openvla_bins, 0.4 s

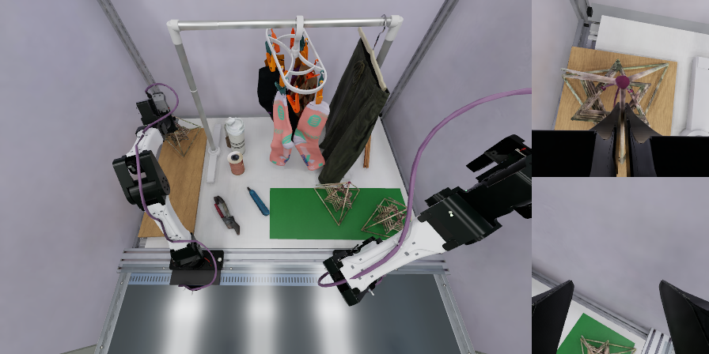R 535 -7 447, 88 -39 26, 47 76 -45, 86. L -421 -236 954, -11 -48 87, 98 -18 3, 4. Camera 865, -3 -49 -87

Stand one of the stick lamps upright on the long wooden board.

128 128 128 128 128 128 255 128 128 128 127 128 128 0
